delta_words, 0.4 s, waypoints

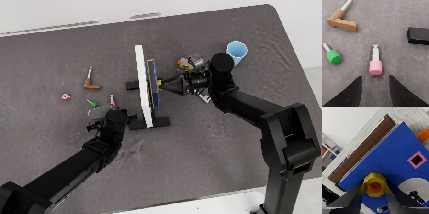R -3 575 288, -99 0 -14, -10 71 70, 28. L -182 714 252, -18 62 76, 97 0 24, 36. Camera 747, -1 94 35, 100 1 0

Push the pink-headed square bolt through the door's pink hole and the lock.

R right 0 tipaway 0 close 28 L left 6 down 20 away 23 tipaway 0 open 1
